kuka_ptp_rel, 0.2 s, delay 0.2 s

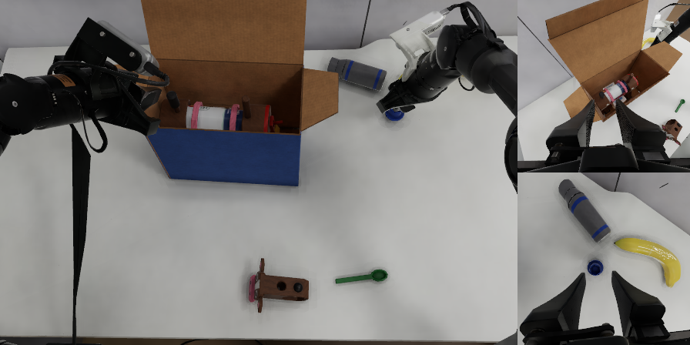R joints 5 123 -87 7 42 -29, 470 -239 73, 24 13 -96, 50 -86 2, 42. L joints -11 78 -61 -25 38 41, 362 175 283, 57 -40 -72, -59 -81 -2, 35. Camera -11 -21 851, 40 5 -92, 1 -100 -5

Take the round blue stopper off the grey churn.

R: PTP_REL {A1 -0.05, A2 0.80, A3 0.04, A4 0.19, A5 -0.55, A6 -0.14}
R: GRIP(43.2)
L: GRIP(36.0)
